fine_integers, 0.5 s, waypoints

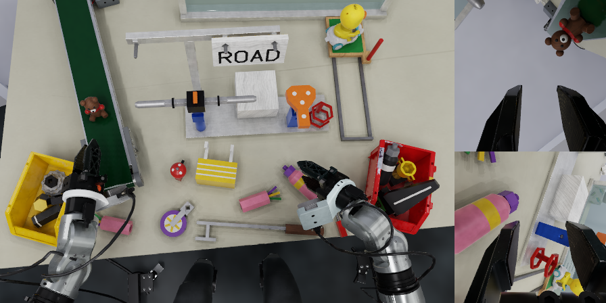R 309 -145 85, 59 55 -59, 48 34 80, 41. L 345 266 160, 99 2 -16, -13 71 -70, 28. Camera 138 14 821, 28 0 -96, -2 -100 0
30884,-14455,8498,11040,22929,12047,4093,34451,26645,15973,-6907,16270,-5583,2825

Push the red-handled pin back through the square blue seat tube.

26984,-16241,7354,17675,18632,16606,4160,34444,26641,15952,-6923,16253,-5595,2792
